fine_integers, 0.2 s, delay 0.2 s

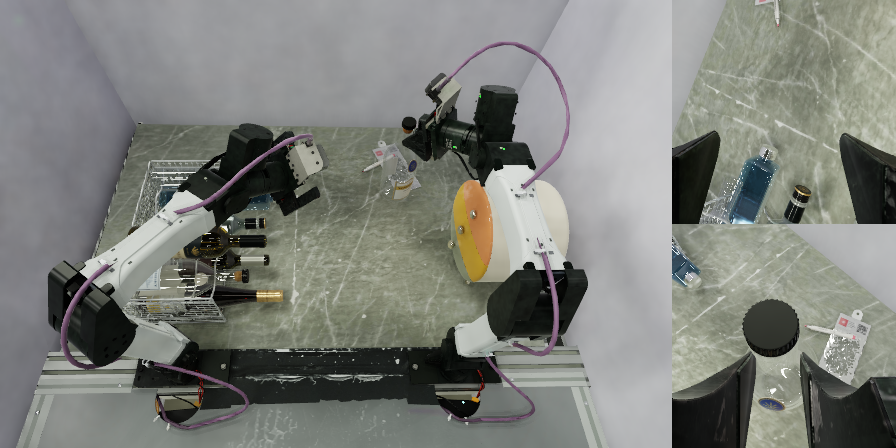R 412 -192 312, 65 68 -34, 73 -68 4, 30. L 339 47 262, 57 -66 -49, -82 -41 -41, 87. Camera -189 1 931, 52 -4 -85, -1 -100 4
41210,-19190,31207,-20655,-9429,-14810,2996,33901,4661,26153,20103,-15959,14754,8660

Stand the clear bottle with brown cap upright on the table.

47395,-22874,33133,-21917,-7075,-16768,0,34685,12444,25099,21950,-18502,13235,8658
